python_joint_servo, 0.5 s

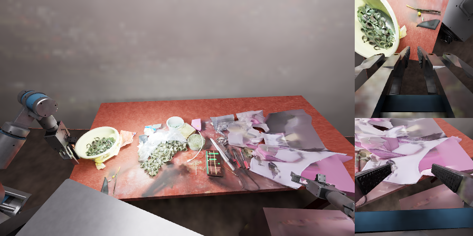R joints 111 -75 -87 -78 19 53 -9, 626 -402 104, 74 1 -68, 2 -100 1, 92. L joints -86 -53 76 -122 -42 119 47, 294 611 179, 1 1 -100, -84 -55 -2, 19. Torso joints 110. Base. Head 21 43. Camera 47 20 855, 69 25 -68, 35 -94 0
right.servo_j([1.938, -1.310, -1.516, -1.361, 0.332, 0.926, -0.158])
right.gripper.move(0.092)
left.servo_j([-1.505, -0.929, 1.332, -2.124, -0.735, 2.069, 0.821])
left.gripper.move(0.019)
torso.move(0.110)
base.move(0.000, 0.000, 0.000)
head.move(0.359, 0.749)

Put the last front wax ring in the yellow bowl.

finish()
